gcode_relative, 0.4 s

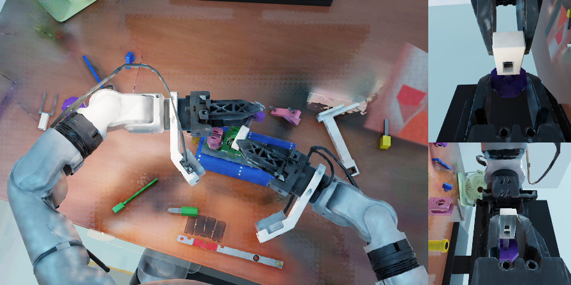R 275 8 193, 26 96 1, 0 -1 100, 16. L 328 8 193, 29 -96 -1, 0 1 -100, 34. Camera 97 3 961, 22 6 -97, 26 -96 0

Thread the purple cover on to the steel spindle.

T1 G91 G1 X0.0 Y0.0 Z0.0 A0.0 B0.0 C0.0 S0.0
T2 G91 G1 X-6.3 Y1.3 Z0.3 A0.0 B0.0 C0.0 S0.0
